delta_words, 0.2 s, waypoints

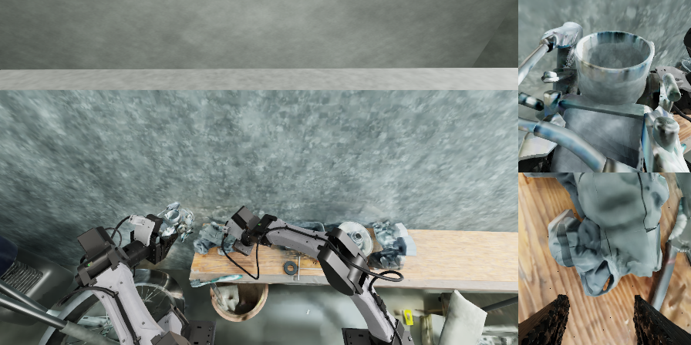R -96 826 387, -44 88 17, 36 0 93, 50. L -297 620 329, 42 49 76, 89 -4 -46, 54. Camera 869, -2 73 69, 100 2 0

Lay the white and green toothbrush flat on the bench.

R left 7 down 13 away 3 tipaway 1 ccw 4 tipleft 1 open 1 L right 0 cw 1 close 40
